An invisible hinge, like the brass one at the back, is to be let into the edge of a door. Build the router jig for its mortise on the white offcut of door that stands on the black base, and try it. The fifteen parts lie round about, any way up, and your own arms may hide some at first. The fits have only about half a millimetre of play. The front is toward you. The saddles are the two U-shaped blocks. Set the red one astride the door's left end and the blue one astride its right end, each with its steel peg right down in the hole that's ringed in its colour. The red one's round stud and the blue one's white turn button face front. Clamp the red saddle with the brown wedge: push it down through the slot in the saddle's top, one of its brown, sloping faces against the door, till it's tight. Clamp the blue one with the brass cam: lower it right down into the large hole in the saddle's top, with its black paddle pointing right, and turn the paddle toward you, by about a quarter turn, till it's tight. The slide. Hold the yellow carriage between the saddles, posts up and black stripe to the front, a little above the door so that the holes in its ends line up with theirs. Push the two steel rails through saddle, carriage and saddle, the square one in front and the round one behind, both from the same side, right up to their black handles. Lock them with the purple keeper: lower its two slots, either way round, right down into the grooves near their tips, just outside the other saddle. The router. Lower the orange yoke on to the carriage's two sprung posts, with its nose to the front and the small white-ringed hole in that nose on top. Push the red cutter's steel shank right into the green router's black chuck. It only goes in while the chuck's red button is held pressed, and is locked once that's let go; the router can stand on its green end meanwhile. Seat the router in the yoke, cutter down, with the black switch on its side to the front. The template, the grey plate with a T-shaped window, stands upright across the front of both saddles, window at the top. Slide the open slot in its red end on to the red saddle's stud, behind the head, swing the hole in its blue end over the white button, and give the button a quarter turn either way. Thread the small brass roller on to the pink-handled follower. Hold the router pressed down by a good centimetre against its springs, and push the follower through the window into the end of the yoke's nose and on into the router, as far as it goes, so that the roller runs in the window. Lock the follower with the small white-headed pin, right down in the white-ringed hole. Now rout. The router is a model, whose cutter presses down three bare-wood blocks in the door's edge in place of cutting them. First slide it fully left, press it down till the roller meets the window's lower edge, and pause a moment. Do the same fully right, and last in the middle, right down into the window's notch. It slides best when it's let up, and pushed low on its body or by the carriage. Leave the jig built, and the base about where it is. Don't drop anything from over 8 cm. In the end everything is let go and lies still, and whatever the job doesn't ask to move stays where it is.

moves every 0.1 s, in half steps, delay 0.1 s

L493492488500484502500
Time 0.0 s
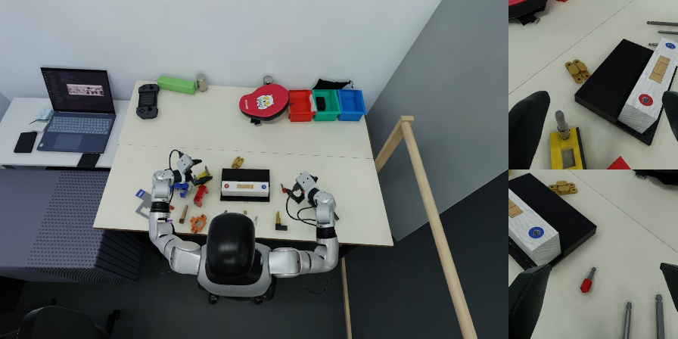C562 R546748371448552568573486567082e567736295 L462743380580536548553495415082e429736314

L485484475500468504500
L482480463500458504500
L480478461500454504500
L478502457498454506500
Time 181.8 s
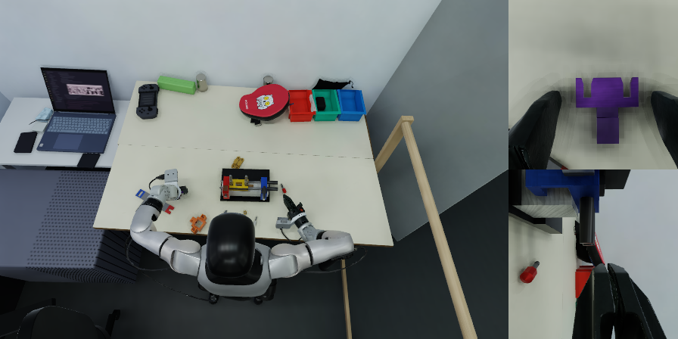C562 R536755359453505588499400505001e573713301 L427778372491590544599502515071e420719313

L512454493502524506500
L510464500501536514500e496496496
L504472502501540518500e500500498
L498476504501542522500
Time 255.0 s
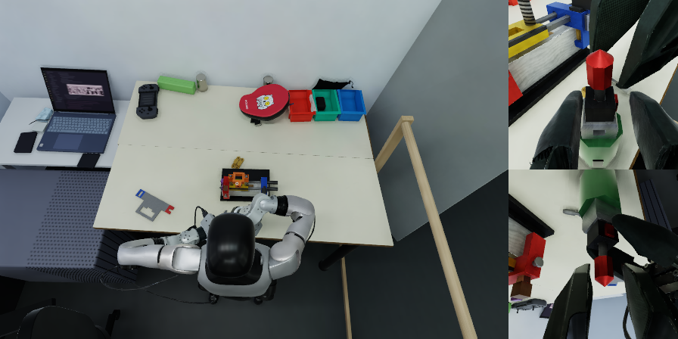C562 R484753333453585524452499412023e548720330 L487757334581525553555501416033e414721295

hold
hold
R506482496500500500515 L486486491500502500540
R512466493500500500515 L471472481500500500540
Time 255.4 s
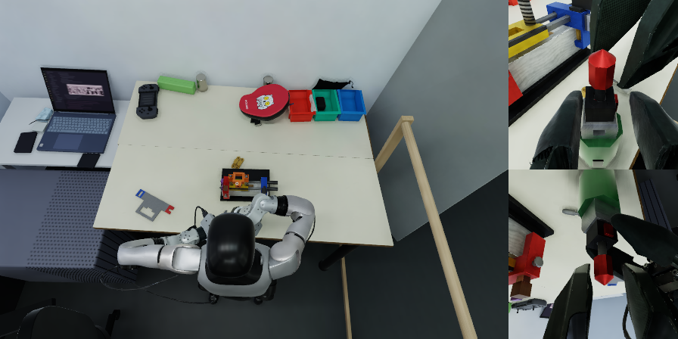C562 R484752333453585524452499412026e548719330 L486757334581525553555501416040e414720295

R520444491500500500508 L469466477500510506534
R524430491 L477466479500522510516
R518450491 L487478489500518508506
R511450487496502498500 L494488494498520508500
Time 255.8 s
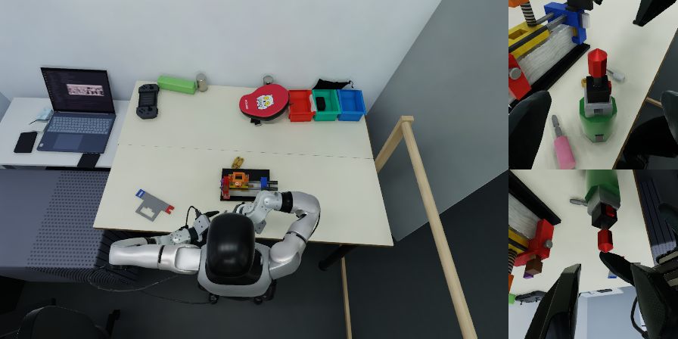C562 R488743332454585526452501412037e550711330 L481753330583530548549505413080e413709293

R509438486 L498496498497524512500
R510440490 L492500502499522516500
R507448482494502502500 L492510506497524520500
R503452480494504506500e511454483 L494514508497528522500
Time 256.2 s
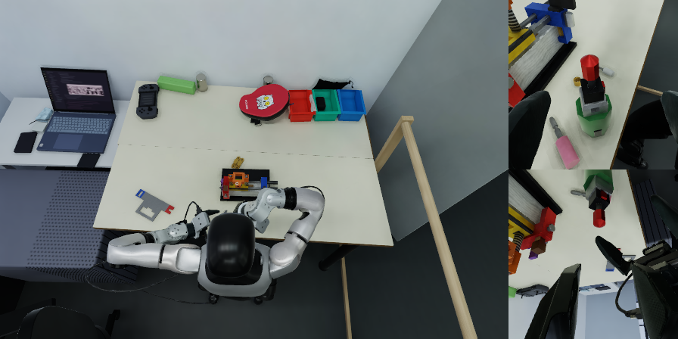C562 R489733329455586525453502412037e551701329 L480752329586536535535506407080e413705293

R501464486496504506500e509462486 L494514510497520518500
R500486492 L495518512497520520500
L497520516497526524500
L499524522497532528500
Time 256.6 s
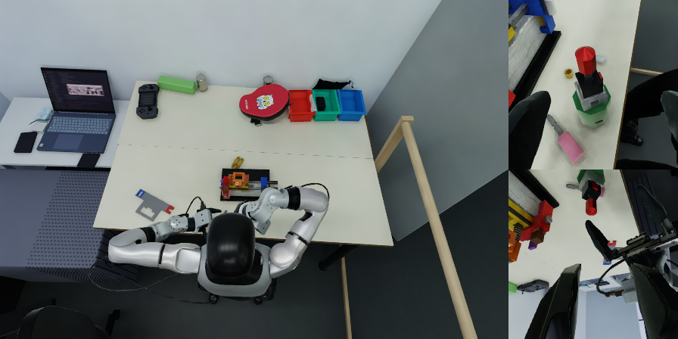C562 R490728327453585525453500412037e553696328 L481754330586546520519508402080e413706295

L495526522495532528500
L493520518497520520500
L491518518499516518500
L493516516499518518500
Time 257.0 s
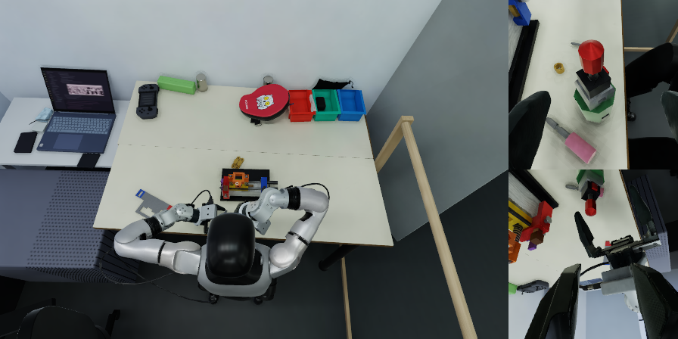C562 R490728327453585525452499412037e553696328 L481757332582557503500506400080e414711301

L497514520501520518500
L493510518501512514500
L493510516501514516500
L493510516499522520500
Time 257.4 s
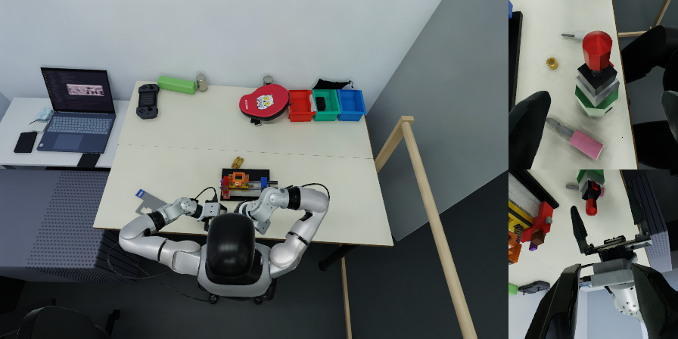C562 R490728327453585525452499412037e553696327 L482759333577564493488504401080e416714306

L495510518501520518500
L493508516501510512500
L493504512500502506500
L497498512
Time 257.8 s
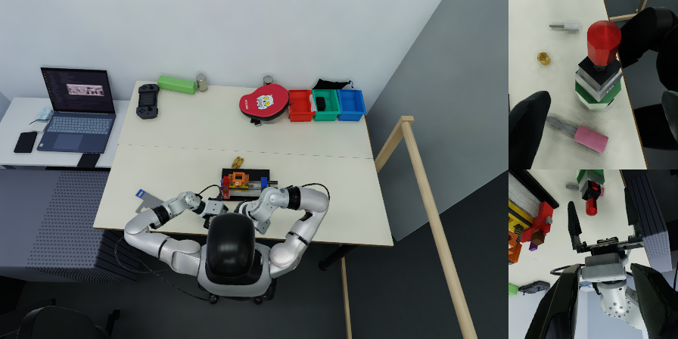C562 R490728327453585525452499413037e553696327 L481761334571569484477501403080e418716310

L499496512
L501494512
L501494512
L500496510
